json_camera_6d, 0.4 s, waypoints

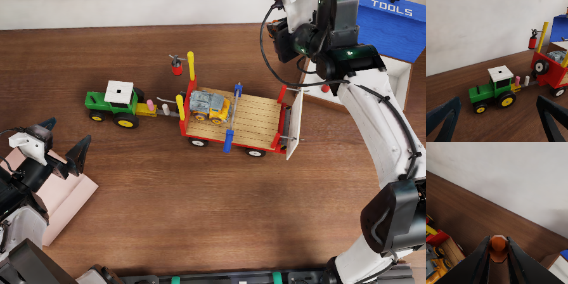R 132 -245 752, -45 -48 75, 84 -51 18, 20. L -311 -23 766, 45 -76 47, 89 42 -16, 89. Camera 898, 0 -36 -93
{"right": {"position": [0.132, -0.245, 0.752], "rotation": [-0.299, -0.709, -0.639, 0.839, -0.514, 0.177], "gripper": 0.020}, "left": {"position": [-0.311, -0.023, 0.766], "rotation": [0.079, -0.495, -0.866, 0.892, 0.423, -0.160], "gripper": 0.089}}

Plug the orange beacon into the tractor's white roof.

{"right": {"position": [-0.033, -0.229, 0.718], "rotation": [-0.300, -0.694, -0.654, 0.816, -0.543, 0.201], "gripper": 0.013}, "left": {"position": [-0.311, -0.023, 0.766], "rotation": [0.077, -0.496, -0.865, 0.892, 0.422, -0.162], "gripper": 0.090}}
